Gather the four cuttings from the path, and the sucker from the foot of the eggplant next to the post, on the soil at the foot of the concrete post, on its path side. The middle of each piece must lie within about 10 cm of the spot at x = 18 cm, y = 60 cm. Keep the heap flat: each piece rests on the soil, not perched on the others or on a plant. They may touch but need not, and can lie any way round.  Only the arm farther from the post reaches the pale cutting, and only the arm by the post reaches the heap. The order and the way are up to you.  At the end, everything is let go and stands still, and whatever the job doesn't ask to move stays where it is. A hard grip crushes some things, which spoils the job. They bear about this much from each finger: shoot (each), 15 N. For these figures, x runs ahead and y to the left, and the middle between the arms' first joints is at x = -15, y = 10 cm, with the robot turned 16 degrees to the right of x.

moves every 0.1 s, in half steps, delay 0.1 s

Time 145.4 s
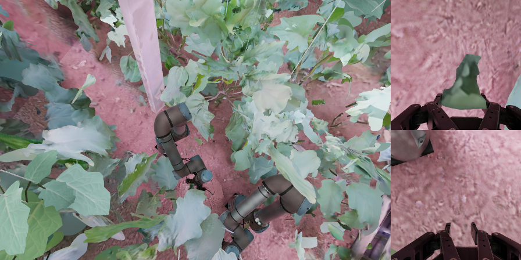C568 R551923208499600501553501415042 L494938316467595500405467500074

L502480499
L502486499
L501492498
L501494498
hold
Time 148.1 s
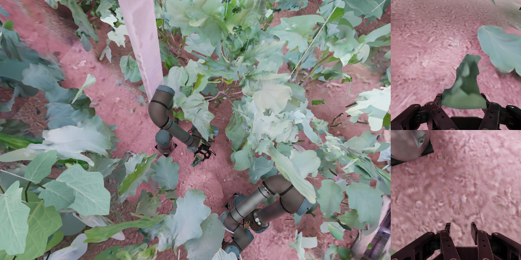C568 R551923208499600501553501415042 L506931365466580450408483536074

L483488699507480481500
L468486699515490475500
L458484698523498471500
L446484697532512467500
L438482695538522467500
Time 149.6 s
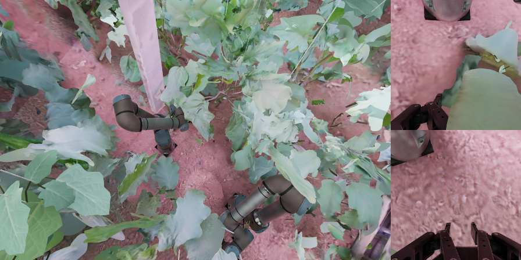C568 R551923208499600501553501415042 L479925451484598508431483570074

L376488648550524516500
L378490634546512513500
L396502606539504509500
L411512583534498505500
L437522555522496504500
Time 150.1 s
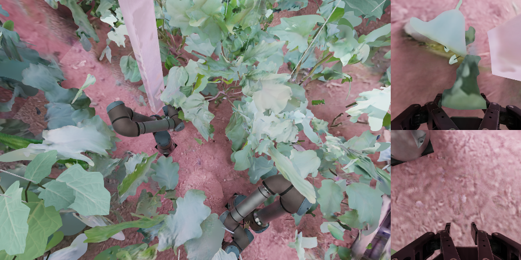C568 R551923208499600501553501415042 L461924473480592534442461571074

L457528534514496502500
L474526518508498502500
L485522508
L491516504
L494510500
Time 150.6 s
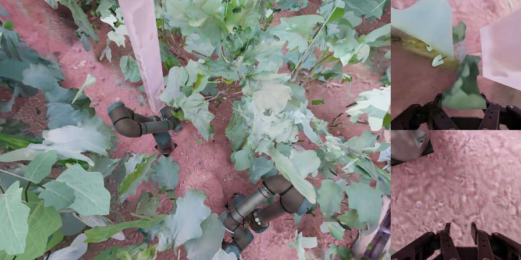C568 R551923208499600501553501415042 L455927478478589541441455567074

L494508500
L496506499
L496504499
L496502499
hold
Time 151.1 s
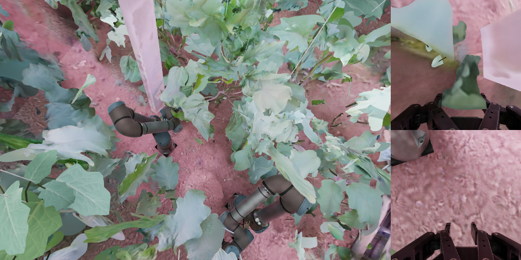C568 R551923208499600501553501415042 L455928478478589541441454567074

hold
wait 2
L500500500500500500514
L502500501500500500514
L502500501500500500514
L502500501500500500514
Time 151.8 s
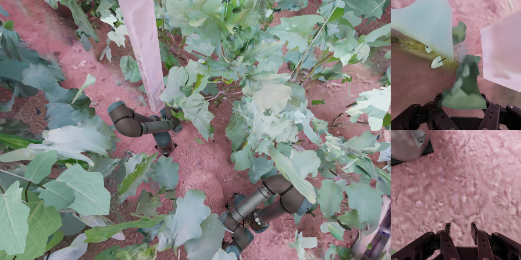C568 R551923208499600501553501415042 L455928478478588541441454567078

L502500501500500500505
hold
hold
hold
hold
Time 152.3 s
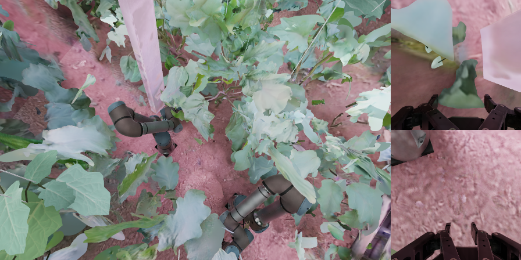C568 R551923208499600501553501415042 L455928478478588541441454567087

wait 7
L501494498
L504488495
L508472488
L512456480
L516448471498500506500
L520446464497500512500
L526454457496500528500
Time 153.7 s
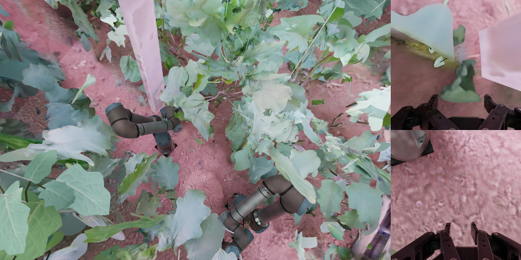C568 R551923208499600501553501415042 L456923476477588541442454567087

L529464454495500540500
L529474456496500545500
L527482462497500543500
L520488474497500532500
L513492483499500520500
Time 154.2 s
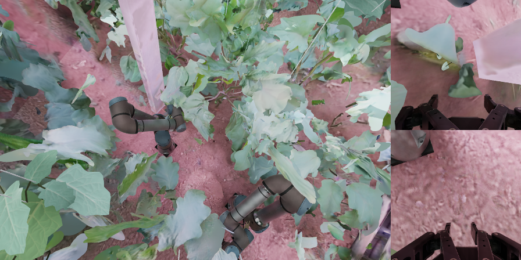C568 R551923208499600501553501415042 L461918469460583538452445568087

L507496491499500512500
L504498495
L501498498
hold
hold
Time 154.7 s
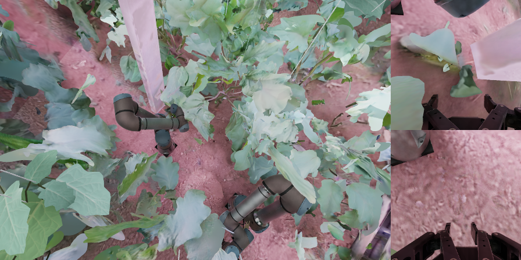C568 R551923208499600501553501415042 L462918468456581538455443569087

hold
hold
hold
hold
hold
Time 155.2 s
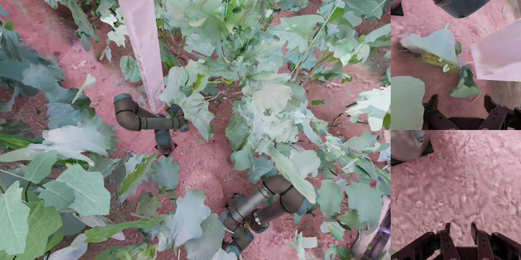C568 R551923208499600501553501415042 L462918468455581538455443569087

hold
hold
hold
hold
hold
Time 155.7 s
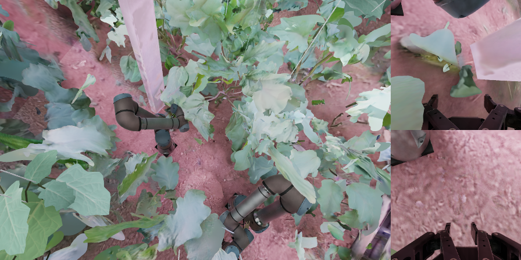C568 R551923208499600501553501415042 L462917468456581538455443569087

hold
hold
hold
hold
hold
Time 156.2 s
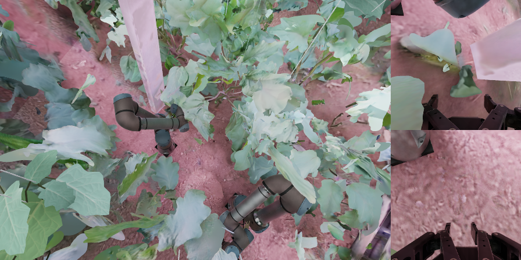C568 R551923208499600501553501415042 L462917468456581538455443569087

done
